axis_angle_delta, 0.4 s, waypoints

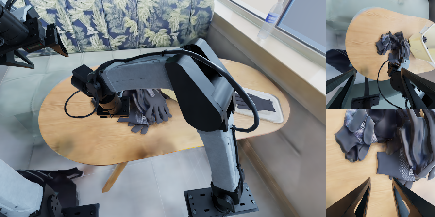R 324 72 69, 43 -7 -90, -10 -99 4, 48. L 351 239 282, 39 -23 -89, 11 -95 29, 97. Camera -92 5 544, 66 -16 -74, -15 -99 8

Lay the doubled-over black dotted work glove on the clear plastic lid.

right position: 1.1 0.7 0.3; rotation: 0.12 -0.79 -0.61 4.3; gripper: 4.9
left position: 0.0 0.0 0.0; rotation: 0.56 0.81 0.17 0.1; gripper: 9.8
